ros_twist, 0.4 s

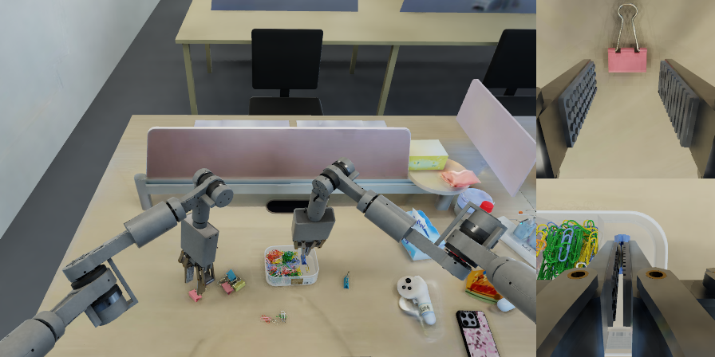R 604 -114 63, 26 2 -97, 6 -100 0, 3. L 502 183 54, -15 14 -98, -71 -70 1, 41. Camera -91 15 918, 76 -2 -65, -2 -100 1

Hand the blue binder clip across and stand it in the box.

right_twist: {linear: {x: 0.001, y: 0.002, z: -0.007}, angular: {x: 0.00, y: -0.01, z: 0.00}}
right_gripper: {position: 0.000}
left_twist: {linear: {x: -0.006, y: -0.003, z: -0.003}, angular: {x: 0.01, y: -0.01, z: 0.00}}
left_gripper: {position: 0.043}
